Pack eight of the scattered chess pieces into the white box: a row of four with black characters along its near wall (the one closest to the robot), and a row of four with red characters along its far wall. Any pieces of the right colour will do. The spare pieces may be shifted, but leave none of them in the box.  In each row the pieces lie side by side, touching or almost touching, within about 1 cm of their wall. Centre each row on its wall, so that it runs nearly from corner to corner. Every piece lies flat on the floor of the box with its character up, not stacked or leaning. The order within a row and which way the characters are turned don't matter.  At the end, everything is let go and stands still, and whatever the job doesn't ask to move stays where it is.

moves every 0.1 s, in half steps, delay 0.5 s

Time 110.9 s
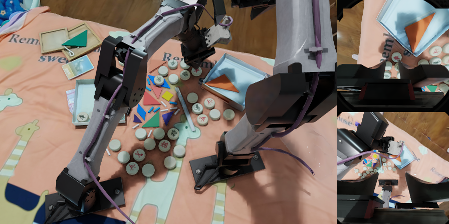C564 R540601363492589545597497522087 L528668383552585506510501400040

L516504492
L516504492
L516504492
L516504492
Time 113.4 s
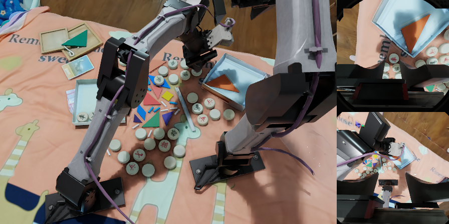C564 R540601363492589545597497522087 L529669380552585503508498400048

L497538492493500504500
L497534492495502503500
L499530494495502503500
L499524494
L500520496
L501516497
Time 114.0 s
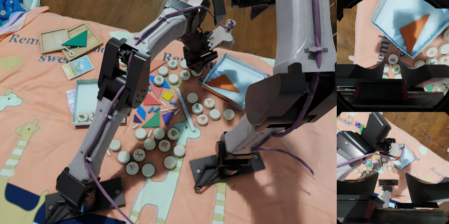C564 R540601363492589545597497522087 L530670380551586502508498400048

L500516496
L500516496
L500516496
L499516494
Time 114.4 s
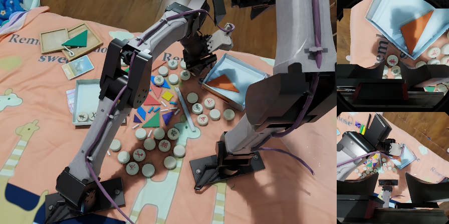C564 R540601363492589545597497522087 L529673379550586500508496400048

L499516494
L499516494
L499516494
L499516494
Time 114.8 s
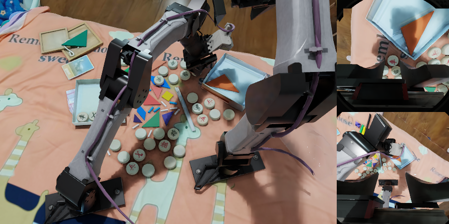C564 R540601363492589545597497522087 L530673380551586501508496400048

L499516494
L499516494
L499512494
L500508496
L501504497
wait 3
